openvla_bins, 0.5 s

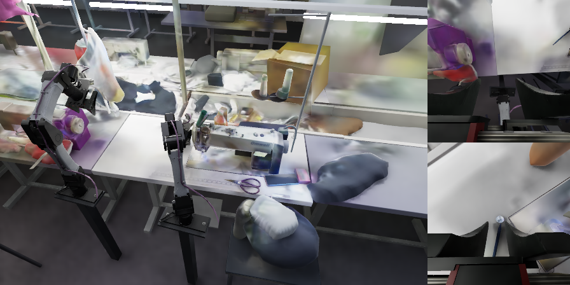R -163 -7 1517, 49 11 86, 73 49 -48, 41. L -642 -158 1252, 11 32 94, 97 16 -17, 87. Camera 1044, 0 -74 -67

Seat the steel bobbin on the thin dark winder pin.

129 128 129 129 127 128 121 128 128 128 128 128 128 255
